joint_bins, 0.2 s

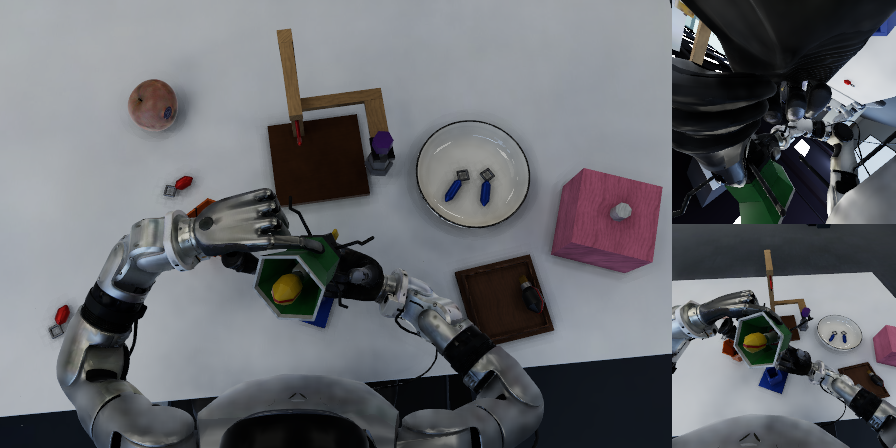R joints -10 -44 48 -3 93 8 47, 216 -26 197, -23 35 91, -53 -82 19, 68, tips -18 -57 139, -19 -142 132, 0 -77 86, 15 -79 83, 27 -83 74. L joints -26 40 -19 -11 -6 -39 -31, 213 5 263, -33 -75 -57, 31 -66 68, 53, tips -4 65 135, -6 132 132, 6 81 80, 21 84 75, 35 84 71. Camera 69 -38 956, 26 0 -97, -1 -100 0

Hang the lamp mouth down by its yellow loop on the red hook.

135 137 123 125 128 135 127 205 128 128 128 128 128 128 128 128 128 128 128 128 128 128 128 128 128 127 128 128 127 128 112 128 128 128 128 128 128 128 128 128 128 128 128 128 128 128
